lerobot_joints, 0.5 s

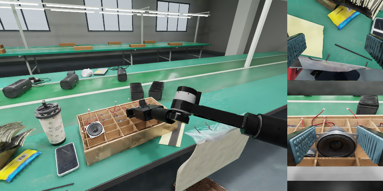R joints 4 76 -77 43 42 58, 712 48 120, 80 44 -40, 48 -88 -1, 62. L joints -55 -2 -109 77 -126 118, 346 495 194, 28 1 -96, 63 -76 18, 84. Torso joints 0. Base. Camera 97 0 495, 90 0 -43, 0 -100 1
{"right_j1.pos": 3.9, "right_j2.pos": 76.2, "right_j3.pos": -77.0, "right_j4.pos": 42.8, "right_j5.pos": 41.8, "right_j6.pos": 57.8, "right_grip.pos": 73, "left_j1.pos": -54.5, "left_j2.pos": -1.5, "left_j3.pos": -109.1, "left_j4.pos": 77.4, "left_j5.pos": -126.2, "left_j6.pos": 117.8, "left_grip.pos": 100, "t1.pos": 0.1, "forward.pos": 0.0, "left.pos": 0.0, "turn_left.pos": 0.0}

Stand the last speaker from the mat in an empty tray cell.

{"right_j1.pos": 0.7, "right_j2.pos": 76.1, "right_j3.pos": -77.3, "right_j4.pos": 38.8, "right_j5.pos": 41.2, "right_j6.pos": 59.6, "right_grip.pos": 26, "left_j1.pos": -54.5, "left_j2.pos": -1.5, "left_j3.pos": -109.1, "left_j4.pos": 77.4, "left_j5.pos": -126.2, "left_j6.pos": 117.8, "left_grip.pos": 100, "t1.pos": 0.1, "forward.pos": 0.0, "left.pos": 0.0, "turn_left.pos": 0.0}
